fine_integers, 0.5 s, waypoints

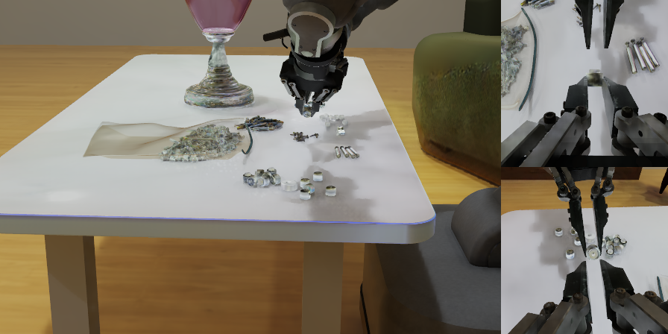R 266 118 101, 16 89 -42, 98 -10 16, 14. L 274 157 90, 4 -72 -69, -98 9 -16, 14. Camera 286 1347 365, 6 -95 -30, -100 -7 0
26618,11816,10088,-15793,-15775,-11668,1362,27372,15669,8998,16296,-19192,8617,1397

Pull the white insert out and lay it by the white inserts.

26995,13682,9368,-15855,-15783,-11629,1279,27328,15537,9052,16243,-19183,8647,0
